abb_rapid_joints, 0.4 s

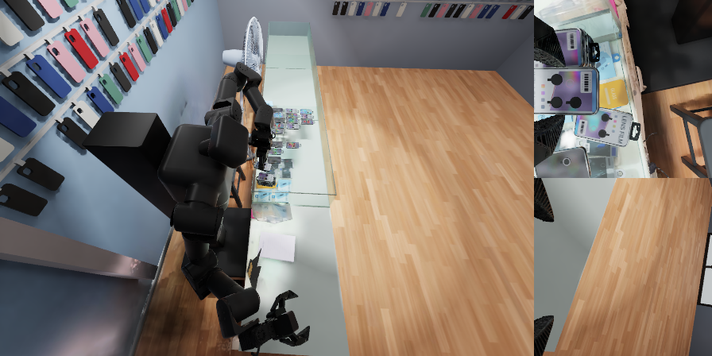R joints 8 -11 -45 -131 27 50 87, 374 -447 320, 75 29 -60, 38 -93 2, 95. L joints -22 93 -45 -147 -39 -40 -67, 174 259 249, 1 -1 -100, 21 98 -1, 54. Camera 224 -425 1208, -2 53 -85, 100 5 0
T_ROB_R: MoveAbsJ [8.1,-10.6,-45.0,-130.5,26.6,49.8,86.6], vmax, fine, tool0;
T_ROB_R: g_MoveTo 94.6;
T_ROB_L: MoveAbsJ [-21.9,92.9,-44.9,-147.1,-38.6,-40.3,-66.5], vmax, fine, tool0;
T_ROB_L: g_MoveTo 54.4;

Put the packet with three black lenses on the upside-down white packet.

T_ROB_L: MoveAbsJ [-21.9,104.3,-49.6,-146.3,-51.7,-43.6,-48.6], vmax, fine, tool0;
T_ROB_L: g_MoveTo 46.9;
